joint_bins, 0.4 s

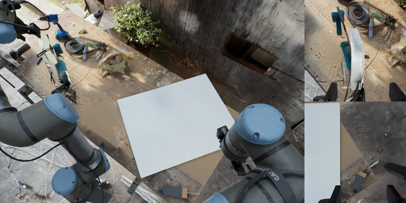R joints -32 -86 -60 -125 81 96, 355 -146 556, 14 -11 -98, -62 -79 0, 65. L joints -24 -102 -63 -88 78 22, 435 894 471, 34 18 -92, 66 -75 10, 74. Camera 85 -30 1200, 42 26 -87, 53 -85 0

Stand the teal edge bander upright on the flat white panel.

128 128 128 128 128 128 190 127 124 112 150 128 125 215
